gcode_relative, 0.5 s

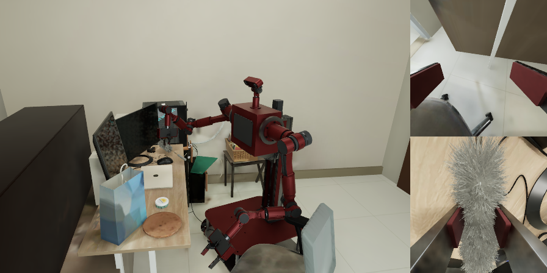R 499 -506 65, 12 11 -99, 97 20 14, 31. L 563 420 -223, 74 1 -67, 0 -100 -1, 92. Base. Camera 1020 1424 866, -38 -86 -34, -91 40 0

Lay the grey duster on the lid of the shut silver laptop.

T1 G91 G1 X10.9 Y32.0 Z45.6 A0.2 B-0.6 C0.4 S0.0
M100 (base) 0.1 0.2 0.2
